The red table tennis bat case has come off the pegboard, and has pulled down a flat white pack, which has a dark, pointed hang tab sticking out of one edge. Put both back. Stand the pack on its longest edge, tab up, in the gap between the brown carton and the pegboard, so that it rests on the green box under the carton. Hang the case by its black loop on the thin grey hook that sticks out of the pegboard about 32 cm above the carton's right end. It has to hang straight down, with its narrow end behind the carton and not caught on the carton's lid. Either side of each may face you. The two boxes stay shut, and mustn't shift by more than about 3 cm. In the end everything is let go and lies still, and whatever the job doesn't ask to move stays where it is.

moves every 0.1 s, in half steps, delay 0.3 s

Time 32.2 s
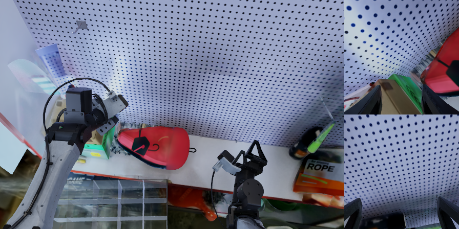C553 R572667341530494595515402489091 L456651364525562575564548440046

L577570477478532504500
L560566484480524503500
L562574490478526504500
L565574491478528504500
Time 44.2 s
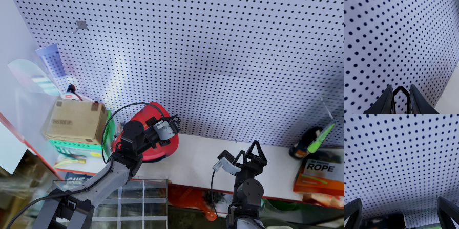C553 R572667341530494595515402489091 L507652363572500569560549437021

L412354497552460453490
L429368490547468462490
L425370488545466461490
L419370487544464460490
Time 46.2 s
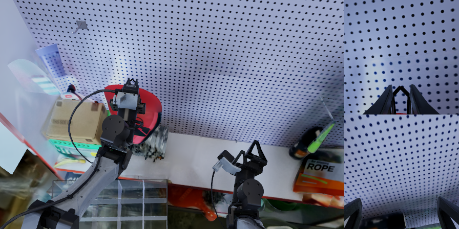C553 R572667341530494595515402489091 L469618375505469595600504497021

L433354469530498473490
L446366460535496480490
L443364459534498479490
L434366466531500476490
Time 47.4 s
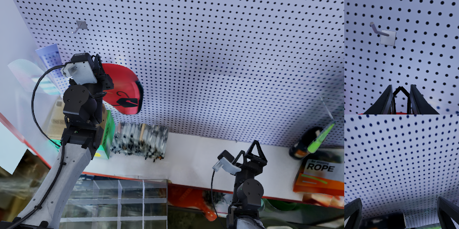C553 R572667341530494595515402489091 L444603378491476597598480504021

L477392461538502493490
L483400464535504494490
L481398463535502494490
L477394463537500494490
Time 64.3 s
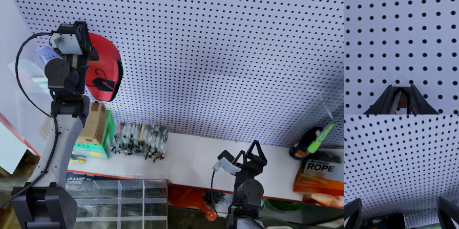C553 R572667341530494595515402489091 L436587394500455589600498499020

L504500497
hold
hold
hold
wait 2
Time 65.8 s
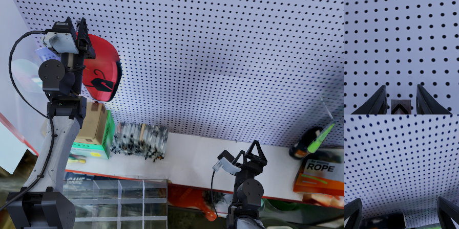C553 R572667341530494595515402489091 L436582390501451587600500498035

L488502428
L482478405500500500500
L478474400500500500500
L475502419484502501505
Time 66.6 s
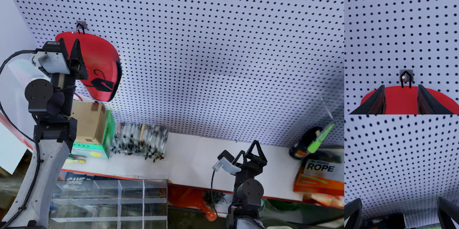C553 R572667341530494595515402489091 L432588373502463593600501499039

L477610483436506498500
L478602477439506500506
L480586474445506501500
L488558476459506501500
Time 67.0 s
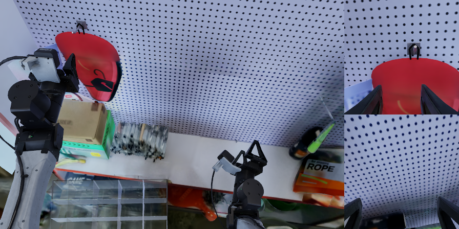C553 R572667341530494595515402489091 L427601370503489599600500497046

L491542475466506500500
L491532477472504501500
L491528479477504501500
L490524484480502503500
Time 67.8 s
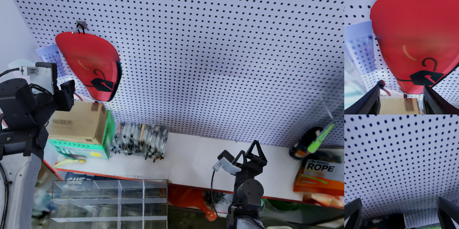C553 R572667341530494595515402489091 L423617365507525597600499494050

L490516497488502501500
L493518501491502500500
L494516503493500501500
L495512506
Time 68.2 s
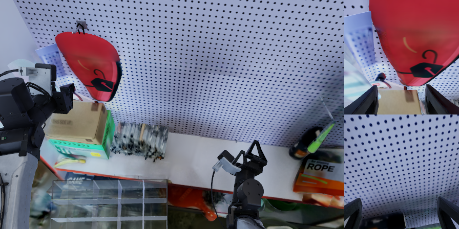C553 R572667341530494595515402489091 L422618363507530595600499493054

L494506508
L494504508
L494502508
L495502506
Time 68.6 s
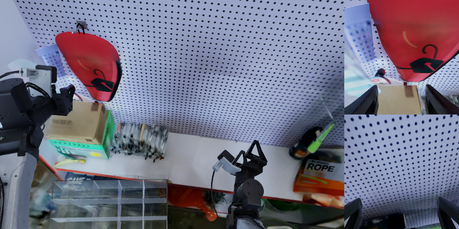C553 R572667341530494595515402489091 L422620363508533594600499492054

L494500503
L495498502
L497498501
hold
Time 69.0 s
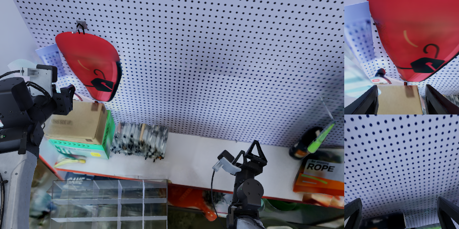C553 R572667341530494595515402489091 L422621364508534594600499492054

hold
hold
hold
hold
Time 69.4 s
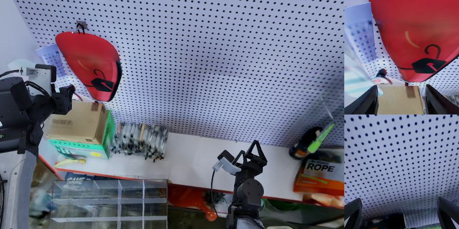C553 R572667341530494595515402489091 L421620364507533594600499493054

hold
hold
hold
hold
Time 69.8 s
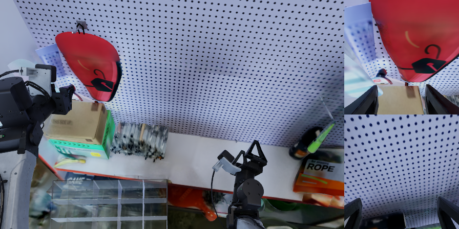C553 R572667341530494595515402489091 L421620364507533594600499493054

hold
hold
hold
hold
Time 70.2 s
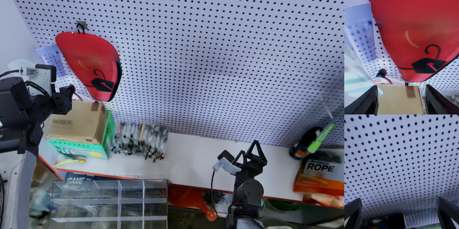C553 R572667341530494595515402489091 L421620364507533594600499493054

done
